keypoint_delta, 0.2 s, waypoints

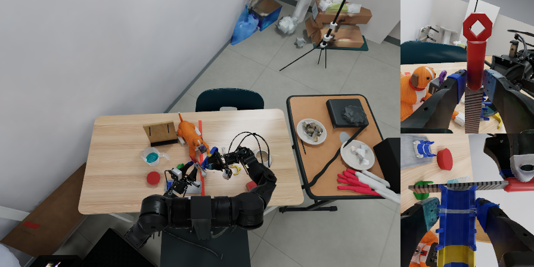R 10 1109 390, -95 25 -18, -28 -95 13, 38. L -40 1045 381, 55 -16 82, 77 -29 -57, 17. Camera 1276, -1 89 46, 100 1 0

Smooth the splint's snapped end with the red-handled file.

R499501498489464503510535493 L505513497489506508515497489
